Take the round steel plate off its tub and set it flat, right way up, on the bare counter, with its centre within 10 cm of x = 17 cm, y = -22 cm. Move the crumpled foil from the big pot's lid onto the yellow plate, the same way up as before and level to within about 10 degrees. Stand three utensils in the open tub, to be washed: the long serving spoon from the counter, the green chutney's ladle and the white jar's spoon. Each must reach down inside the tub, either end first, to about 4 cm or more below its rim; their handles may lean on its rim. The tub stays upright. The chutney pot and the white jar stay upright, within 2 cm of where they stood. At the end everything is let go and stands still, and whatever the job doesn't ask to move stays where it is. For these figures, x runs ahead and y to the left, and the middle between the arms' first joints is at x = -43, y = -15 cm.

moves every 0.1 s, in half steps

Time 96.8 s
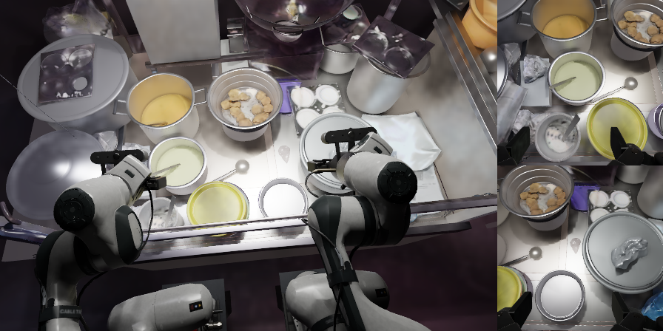C567 R557691332494587550599500511089e562646180 L423694319494589546600502508089e456642173

L521528513494512503460
L541556527487522508460
L565588547480532514460
L569596555480538518460
L570602553480540516467
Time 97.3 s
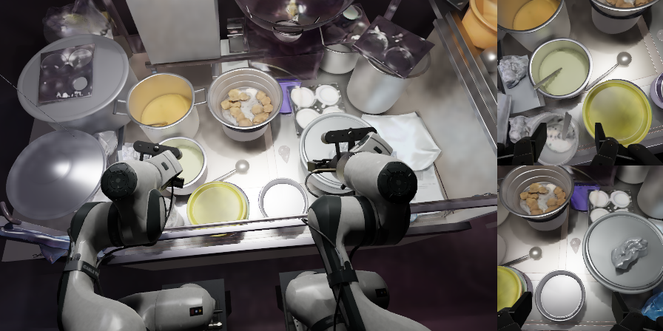C567 R557691332494587550599500511089e562646180 L436713327495594534597512480054e450630187

L564600553482540516476
L558604550486540514485
L556606550488542513494
L554610547492546513500
L554610547494548513500
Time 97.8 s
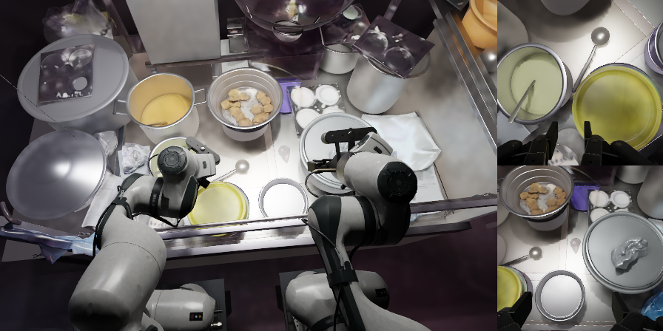C567 R557691332494587550599500511089e562646180 L451741339494597525579520442034e446618222

L557612542498552514500
L555614539498554514500
L551614541498548512500
L546614548496542512500
L537614559493528511500
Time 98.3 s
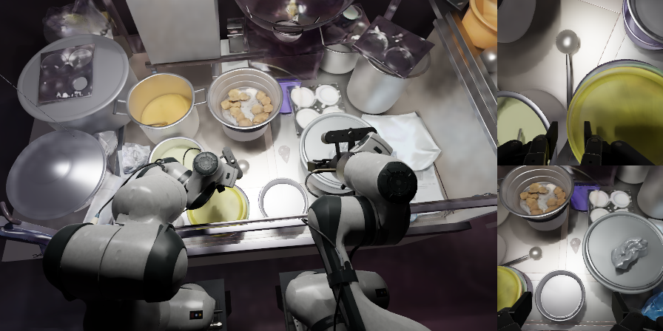C567 R557691332494587550599500511089e562646180 L465771348494597523544524413034e447622261

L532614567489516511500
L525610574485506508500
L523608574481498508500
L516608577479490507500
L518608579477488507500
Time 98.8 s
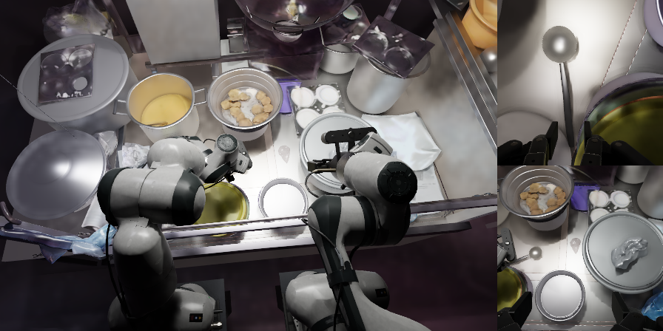C567 R557691332494587550599500511089e562646180 L470797364488599510541514410034e449642291

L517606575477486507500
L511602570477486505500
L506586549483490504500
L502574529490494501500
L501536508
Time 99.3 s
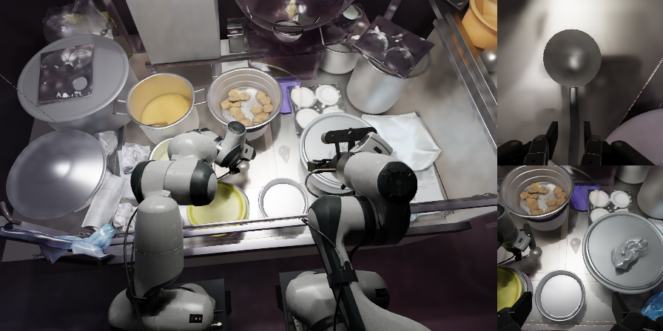C567 R557691332494587550599500511089e562646180 L472822377484598492550501413034e452670308

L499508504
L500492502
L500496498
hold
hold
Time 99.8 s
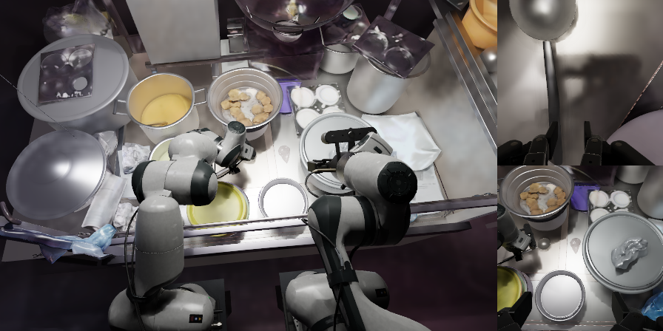C567 R557691332494587550599500511089e562646180 L472822378484598492550501414034e451671309

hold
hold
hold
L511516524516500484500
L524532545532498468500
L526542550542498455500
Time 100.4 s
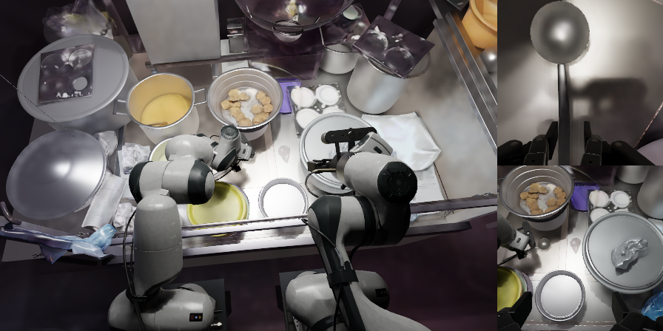C567 R557691332494587550599500511089e562646180 L476826385499600507552507415034e449674310

L524540547542498455500
L524534535526500471500
L516536518509500491500
L515524512
L511512509
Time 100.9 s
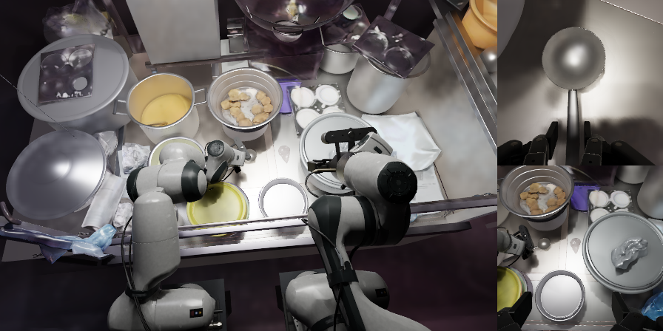C567 R557691332494587550599500511089e562646180 L480835391515596523553512416034e442685312

L500506500
L496502501
hold
hold
hold
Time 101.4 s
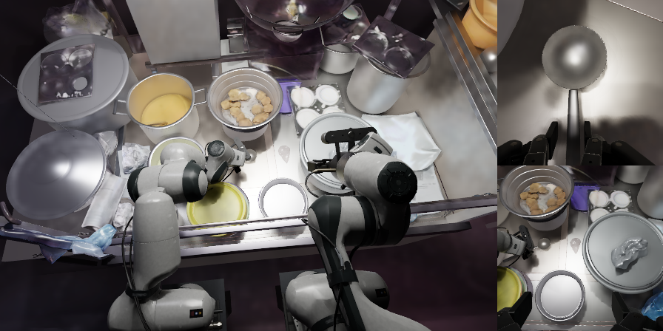C567 R557691332494587550599500511089e562646180 L479835391515596523554512417034e443685312

L502500498498500498466
L502498498498500498466
L500498498500500500470
L498496500500500500479
L502494498500500500482
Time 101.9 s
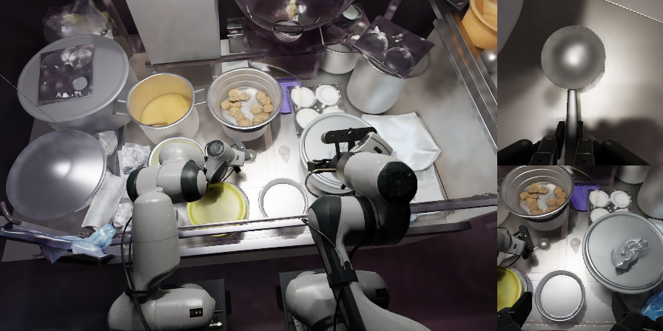C567 R557691332494587550599500511089e562646180 L480835391515596523554511416018e442685312

L500494498500500500482
L504478497502498502482
L510460497
L510432483505490509490
L506418472506482513490
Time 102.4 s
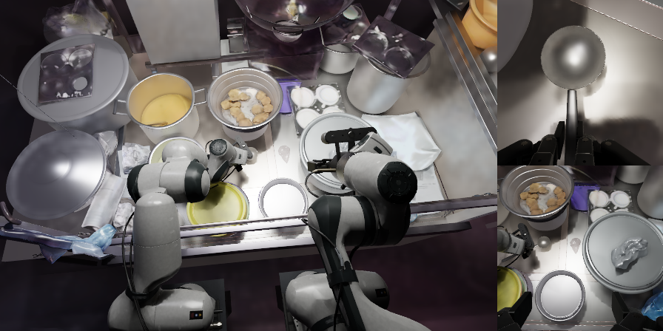C567 R557691332494587550599500511089e562646180 L481829390513596524556513418018e445679311

L501420476506484515490
L504430488500488512490
L492466501499494506490
L488488500
L497504496
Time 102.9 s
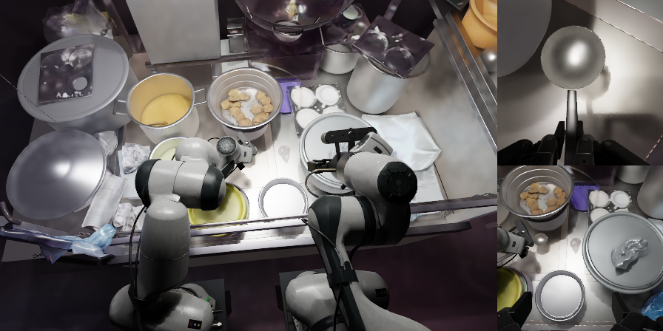C567 R557691332494587550599500511089e562646180 L481816387503596527561520423018e457665305

hold
L502494502
L502494502
hold
hold
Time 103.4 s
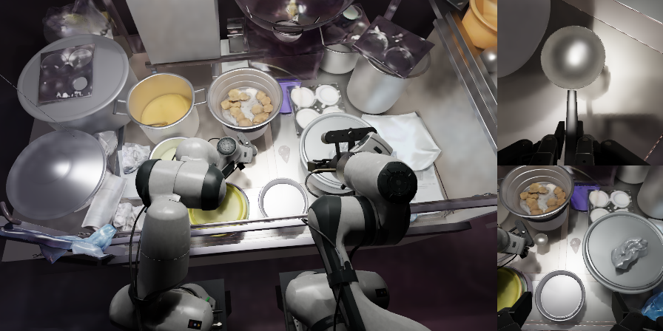C567 R557691332494587550599500511089e562646180 L481816387503596527561520423018e457665305

hold
hold
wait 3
R492536513494484503460 L495462505493490505490
R487574525489470507460 L489424511489482511490
R478614544482458514460 L457400488487460506490
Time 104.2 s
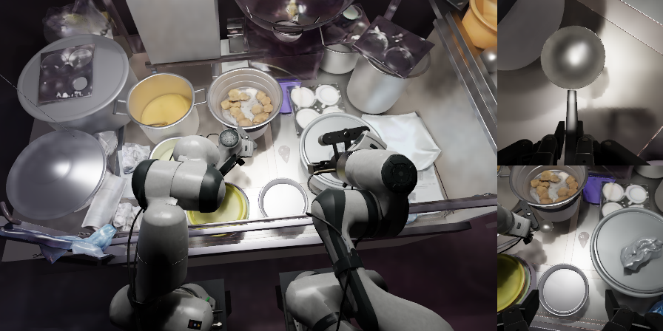C567 R555701335485589543597504526071e567640188 L479806389496597523569519430018e457658301

R475622551482450512460 L430412461492438497490
R475626551479448509460 L402428449497438492490
R477622552479450509468 L399418467501446490490
R477622550477450505478 L410406478501446492490
R477624552477448503488 L413412473499444494490
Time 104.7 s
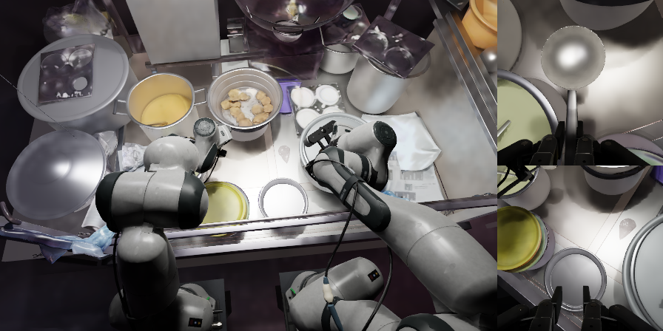C567 R550731345467593515577517561027e578622225 L457785381492598518595513472018e451639288

R477626552476448501500 L434434477501454496490
R480614546478456501500 L445446485501464496490
R489572537488472500500 L473476490500482498490
R490564531490472499500 L495494495
R492548517492476499500 L508506499
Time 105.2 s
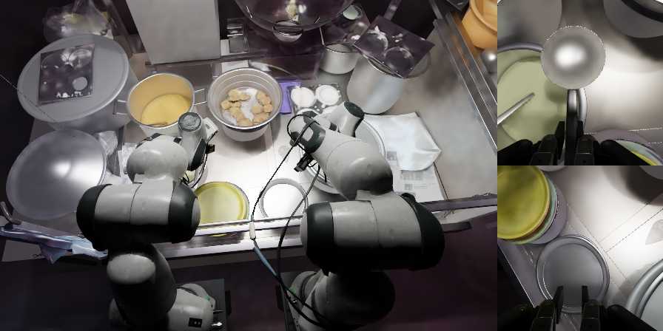C567 R545756354468594488551528581024e548620268 L445773377490598516599511498018e449632280

R488586531484466496500 L504506502
R479612542481454491500
R479634550475448489500
R479628554479450487500
R476608547483454490500
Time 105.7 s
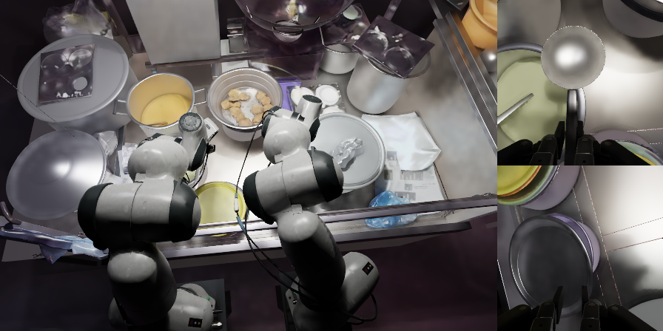C567 R540788364489591461515540590024e522649299 L446774377490598516599511498018e449632280

R489588523489470493500
R496580501493484495500
R501538494498494498500
R500506502
R499492504
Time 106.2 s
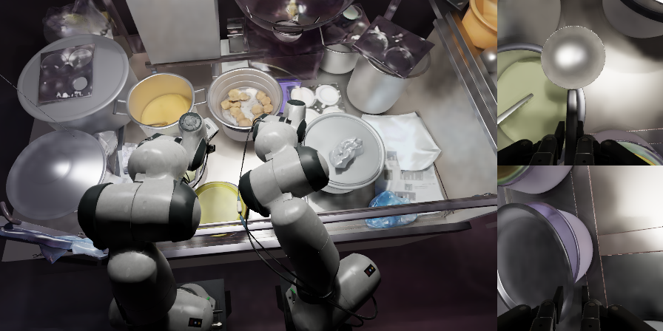C567 R539801366497590457506544590024e519661306 L446774378490598516599511498018e449632280

hold
R501502496
hold
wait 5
R497516492
R496532485
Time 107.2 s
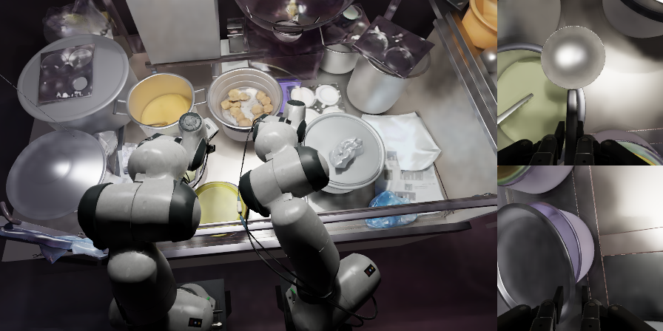C567 R539801365497590456506544590024e519660306 L446774378490598516599511498018e449632280

R496542481
R498542484
R498534488
R498532488
R497524492
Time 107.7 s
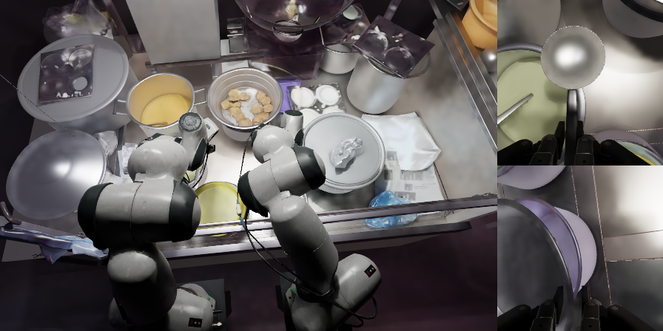C567 R538810360498590456506544590024e518664308 L446774378490598516599511498018e449632280

R499518494
R500508500
R500504500
hold
hold
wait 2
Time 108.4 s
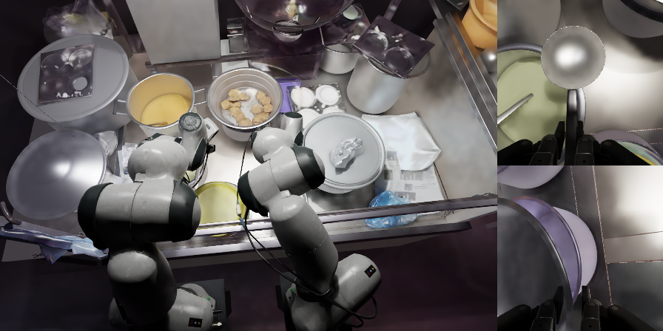C567 R538812359497590456506544590024e518665308 L446774378490598516599511498018e449632280

hold
hold
hold
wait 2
R500500500500500500475
R500500500500500500475
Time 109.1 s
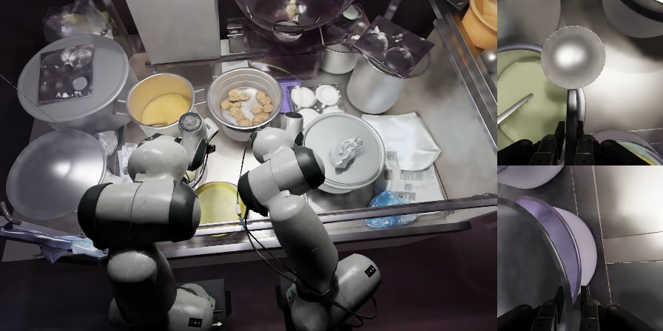C567 R538813359497590456506544590022e518665308 L446774378490598516599511498018e449632280

R500500500500500500478
R500500500500500500488
R500502500500500500495
R500502500500500500495
R496488512500508500495
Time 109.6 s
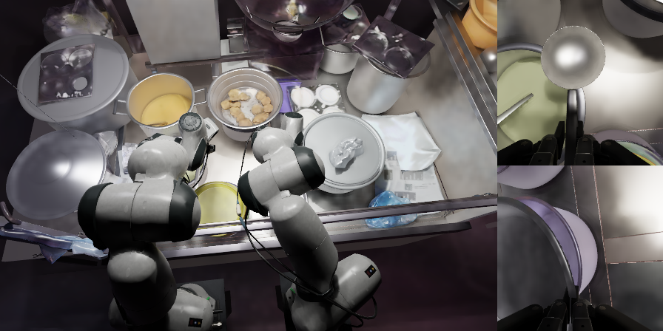C567 R538813360497590456507544590004e518665308 L446774378490598516599511498018e449632280

R493476523500518500495
R489468541500530502495
R484466546500538502495
R490480529500524502495
R495492505
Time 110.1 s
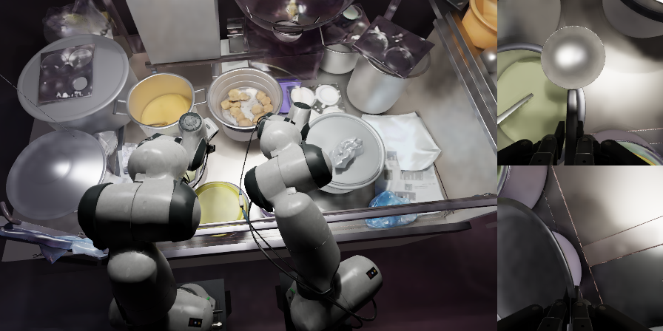C567 R536807369486590460527543586004e522664310 L446774378490598516599511498018e449632280

R495500491
R499498496
R500494498
R500494498
R499496496
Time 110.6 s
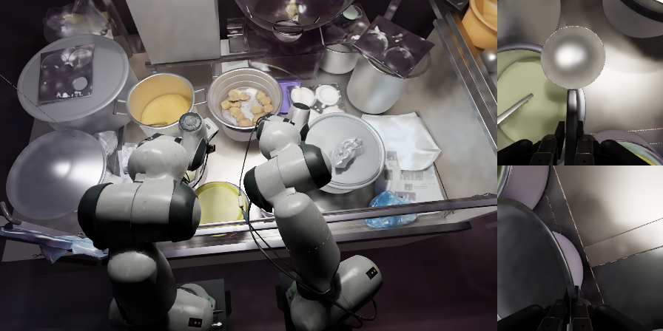C567 R535807368487590459526543586004e522664310 L446774378490598516599511498018e449632280

R501498496
R500498498
hold
hold
hold
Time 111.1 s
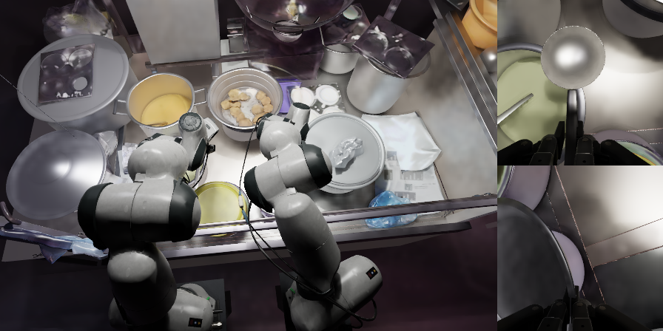C567 R535807368487590459526543586004e522664310 L446774378490598516599511498018e449632280

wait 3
R490496515498518500495
R480490532496534501495
R473486541494542503495
R477486539494544503495
R476490533496542503495
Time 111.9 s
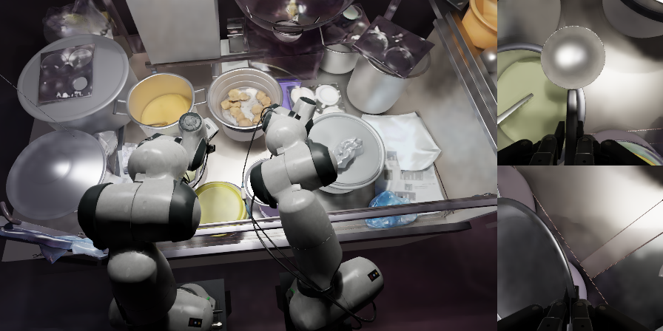C567 R531804375473588462552547571004e526666312 L446774378490598516599511498018e449632280

R472490531498540504495
R470492528498540502495
R466494530498542502495
R468502526500542502495
R473508519502542502495
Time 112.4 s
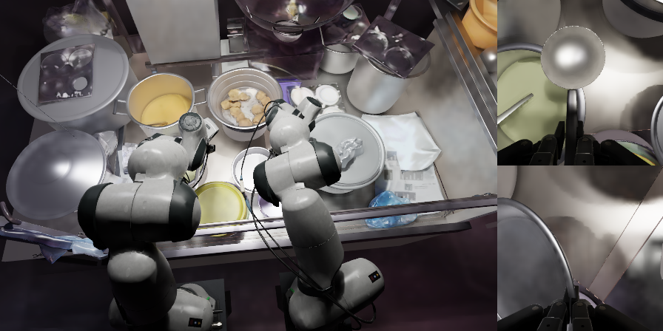C567 R524803382459587473575549545004e528665313 L446774378490598516599511498018e449632280

R483514510502542500495
R485514504502544500495
R484522502504544502495
R484528500504546502495
R478538501504544501495
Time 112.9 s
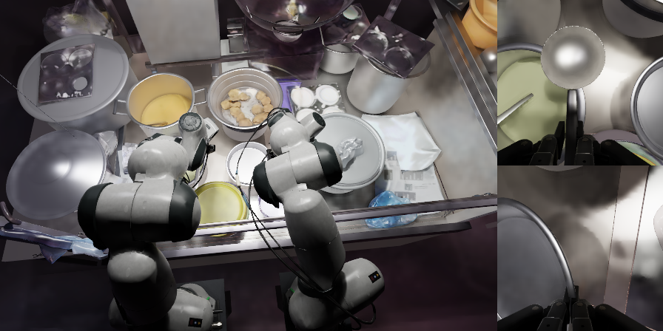C567 R520808383452587490586549516004e528663312 L446774378490598516599511498018e449632280

R471542506504538499495
R462552513502526496495
R459560517502516496495
R459566523502506496495
R462564525502502496495
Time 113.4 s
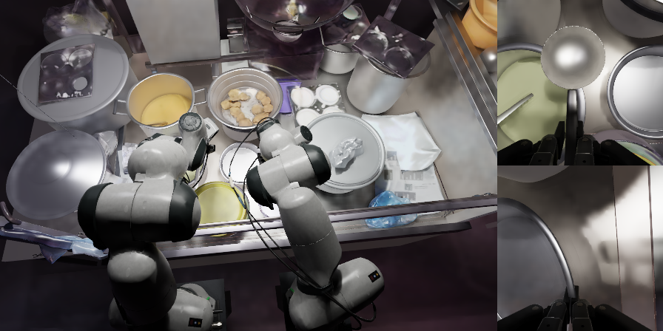C567 R510823385453588501588547499004e523672314 L446774378490598516599511498018e449632280

R475554519
R486546514500500498495
R497530506
R501520506
R501506504
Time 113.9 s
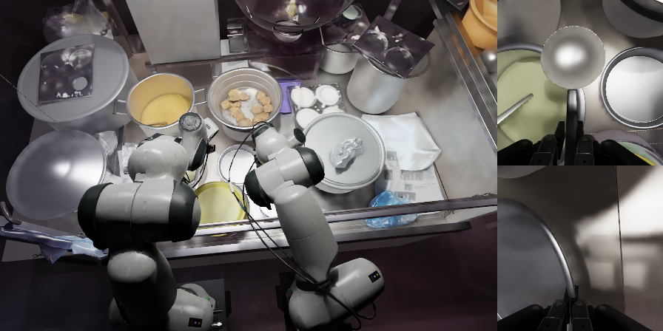C567 R508832387454589500589546499004e522681316 L446774378490598516599511498018e449632280

hold
hold
hold
hold
R500500500502500498523
R500498500500500500523
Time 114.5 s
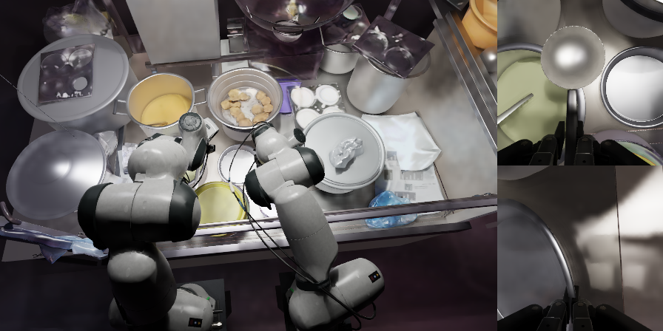C567 R508832388454589501589546499010e522680316 L446774378490598516599511498018e449632280

R502494498500500500522
R504492499500500500513
R523462493501504496500
R536436488501508494500
R549402466498522486500
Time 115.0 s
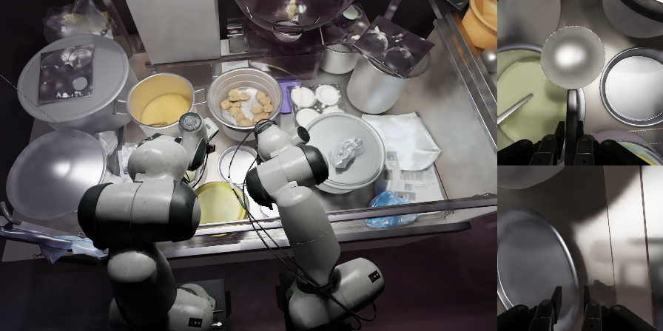C567 R513822387457590504590544494028e523671313 L446774378490598516599511498018e449632280

R551394448497534477500
R556394443493538473500
R556392453489540474500
R573394481482536482500
R583396497479530487500
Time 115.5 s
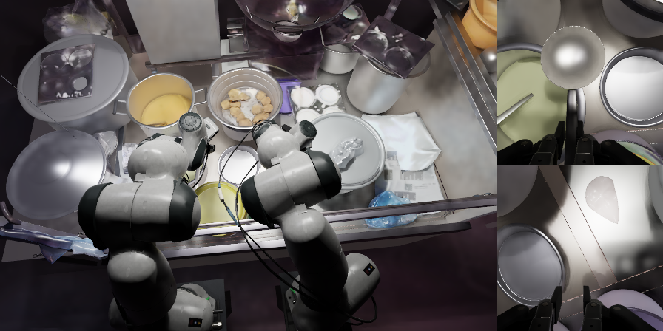C567 R528795378476597507588524460028e522646297 L446774378490598516599511498018e449632280

R591406512479526493500 L533508480496492499490
R597414517478524495500 L566518460492484501490
R602428521478520497500 L605528439488478500490
R608436524480518497500 L611528434486476500490
R616448525480518499500 L610532431484474500490
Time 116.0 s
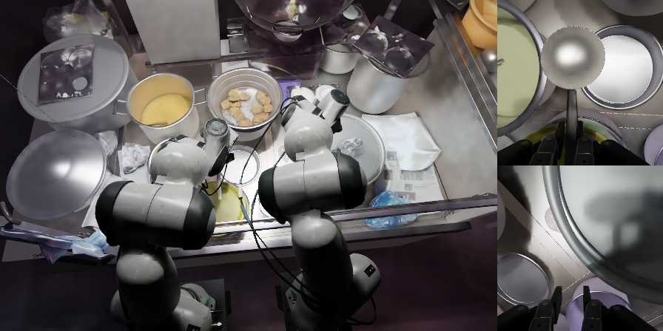C567 R555774383479598495578514439028e532641297 L467780364489599505599511513018e457633279

R618454523480516499500 L611534436486474498490
R619462528482516502500 L617534438486474498490
R621464528484516502500 L615534438486474496490
R624472520483516504500 L615532438484472496490
R625476518483514504500 L615534438485472494490
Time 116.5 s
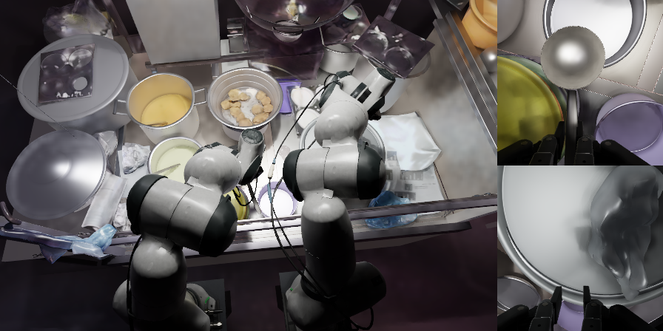C567 R583765388475596485568506427028e544647306 L495788349492599491594511534018e467636280

R619488513483514504500 L617536438485472494490
R616494509485516504500 L617536440487472492490
R575518500490512503500 L616540442487474492490
R539536495494506503500 L616542444487476492490
R502532498 L603552449485470490490
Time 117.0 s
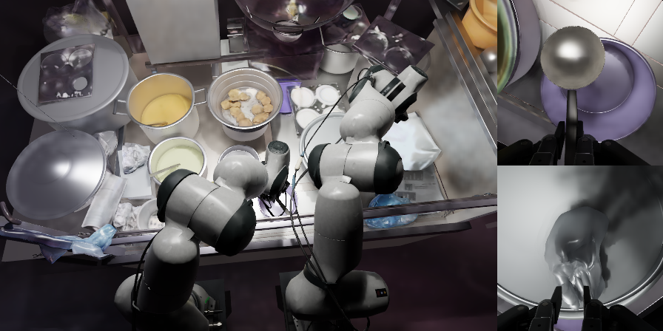C567 R607767388469592478559501419028e561659314 L529799331504597475582511556018e477645285

R499512504 L591558449485466488490
R501494504 L525572475489474491490
R502494500 L474580497495484495490
L464570512498494498490
L491554507
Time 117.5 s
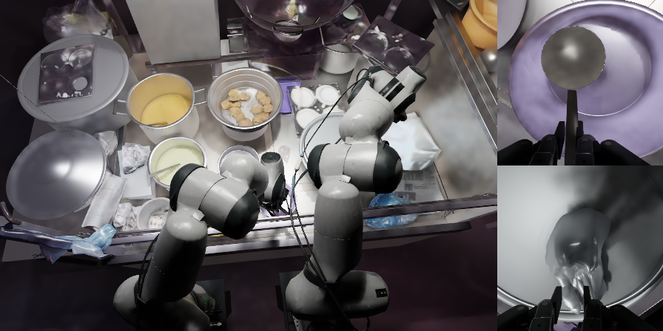C567 R607768388469592478559501420028e561660315 L531816327514594470572511568018e479657293

L510530499
L504520499
L496508501
L498502504
hold
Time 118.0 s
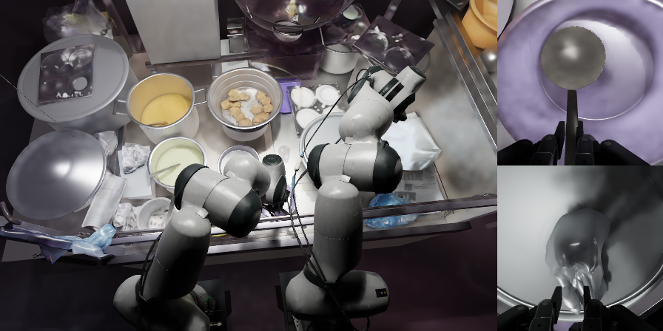C567 R607768388469593478559501419028e561660315 L532820327514595470572511568018e481660295

hold
hold
hold
R500500500500500500540 L498500500500500500525
R500500500500500500540 L498498500500500500525
R500500500500500500540 L498494502500500500524
